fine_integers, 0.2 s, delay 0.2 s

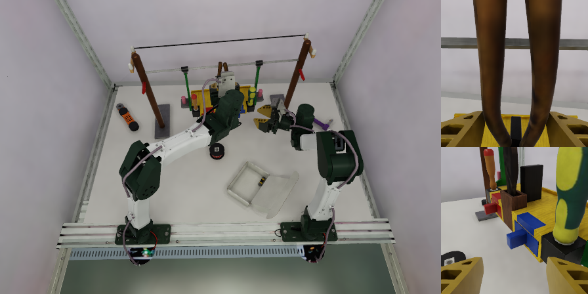R 418 -140 162, 39 92 -6, 92 -39 -2, 46. L 454 -1 297, 99 9 -14, 9 -100 1, 47. Camera -172 10 950, 50 0 -87, -1 -100 -1
41781,-14006,16208,-15625,-10132,-14487,4621,45356,-139,29748,-23307,-1187,-20269,4734

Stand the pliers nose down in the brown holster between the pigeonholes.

41764,-13993,16199,-15625,-10141,-14494,4642,45989,-534,26405,-23375,-1164,-20165,344
